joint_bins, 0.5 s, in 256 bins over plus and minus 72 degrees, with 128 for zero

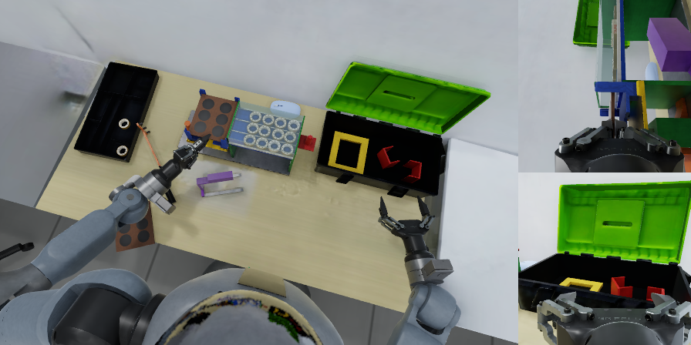R joints -93 76 59 117 18 -12 -35, 419 -331 117, 93 27 -26, 28 -96 0, 103. L joints 93 -32 -24 -106 48 -9 -30, 447 249 142, 87 -50 2, 2 -1 -100, 5. Camera 124 8 948, 30 8 -95, 25 -97 0

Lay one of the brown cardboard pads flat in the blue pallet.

128 128 128 128 128 128 128 255 125 126 131 131 130 127 127 0
